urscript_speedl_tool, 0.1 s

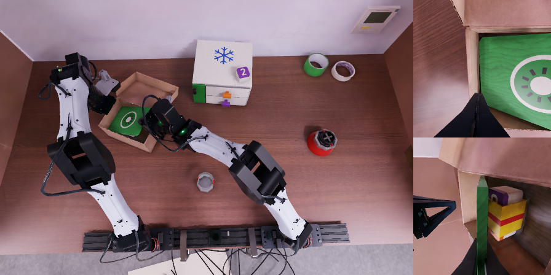R -233 769 357, -81 48 34, 43 88 -20, 6. L -360 767 403, 0 99 12, 92 4 -38, 0. Camera 894, 0 93 36, 100 0 0

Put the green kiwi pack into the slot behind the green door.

speedl(in_tool([-0.004, -0.012, -0.013, -0.07, 0.01, 0.01]), a=5) # right
rq_move(255) # right
speedl(in_tool([0.000, -0.070, -0.099, 0.19, 0.24, 0.06]), a=5) # left
rq_move(255) # left
